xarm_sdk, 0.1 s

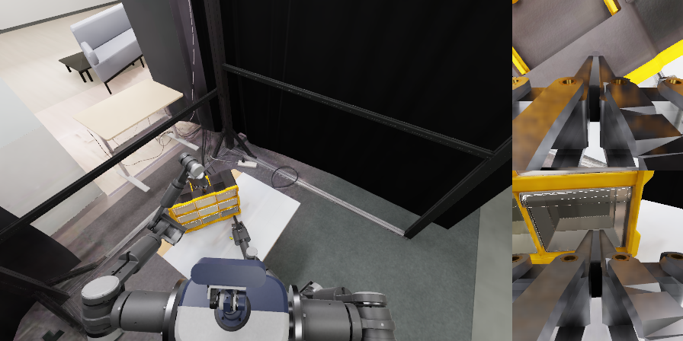R 587 108 76, 89 36 -27, 37 -93 -3, 0. L 610 261 333, 20 -3 -98, -12 -99 0, 0. Camera -101 -67 1355, 65 4 -76, 5 -100 0
right.set_servo_cartesian([587.1, 108.0, 76.2, -174.6, -74.4, 16.4])
right.set_gripper_position(0)
left.set_servo_cartesian([609.7, 261.0, 332.7, 179.8, -11.9, -6.6])
left.set_gripper_position(0)

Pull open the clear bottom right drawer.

right.set_servo_cartesian([589.1, 109.1, 78.2, -179.0, -75.0, 21.0])
